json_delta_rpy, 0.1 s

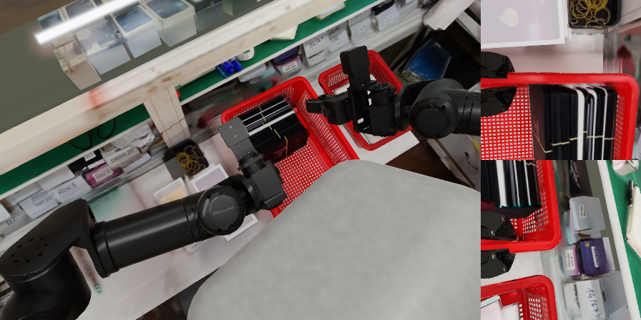R 430 -308 73, 61 12 -78, 0 -99 -16, 6. L 315 -95 70, 25 -15 -95, 1 -99 16, 6. Camera 149 38 889, 26 -13 -96, -45 -89 0

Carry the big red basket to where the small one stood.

{"right": {"position": {"x": -5.0, "y": 0.3, "z": 17.3}, "grip": 0.00}, "left": {"position": {"x": -5.1, "y": 0.6, "z": 17.4}, "grip": 0.00}}
